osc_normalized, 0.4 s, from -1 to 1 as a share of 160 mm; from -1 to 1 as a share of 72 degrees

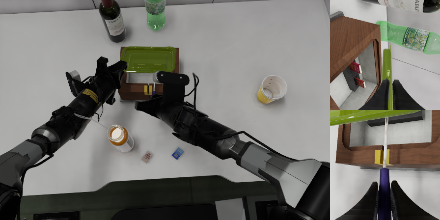R 323 23 129, 49 34 -80, 0 -92 -39, 12. L 415 110 152, 79 -47 -40, 44 -2 90, 3. Camera 97 7 862, 26 -1 -97, -4 -100 0

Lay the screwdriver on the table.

[0.001, 0.001, -0.001, -0.002, 0.000, -0.001, 1.00, 0.009, 0.005, -0.080, 0.010, 0.022, -0.002, 1.00]
